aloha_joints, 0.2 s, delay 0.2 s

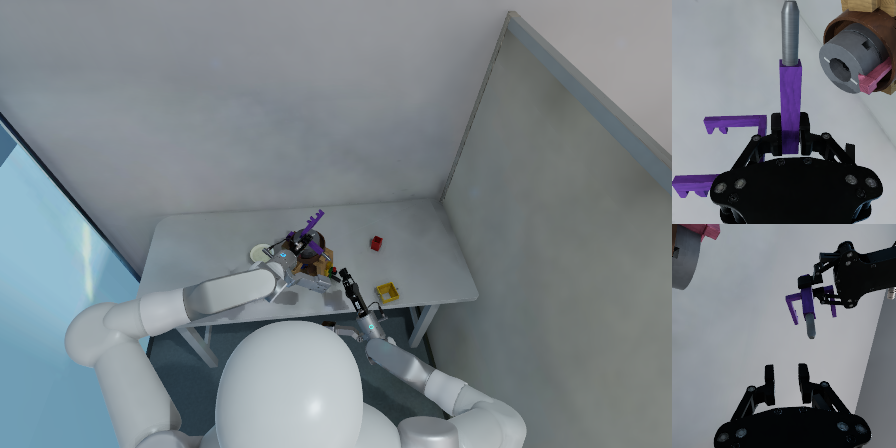R joints 27 45 -67 -95 -63 41 -42, 483 -101 231, 72 43 55, -67 21 71, 22. L joints -102 35 94 -109 19 33 -50, 547 6 315, 80 -33 -50, -24 58 -77, 14. Camera -57 -51 1142, 63 -3 -78, -3 -100 1
[-1.782, 0.606, 1.636, -1.896, 0.330, 0.577, -0.869, 0.19, 0.474, 0.782, -1.161, -1.664, -1.104, 0.718, -0.724, 0.31]

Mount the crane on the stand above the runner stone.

[-1.830, 0.693, 1.875, -1.824, 0.741, 0.316, -0.620, 0.00, 0.577, 1.062, -1.134, -1.456, -0.928, -0.069, -0.938, 0.30]
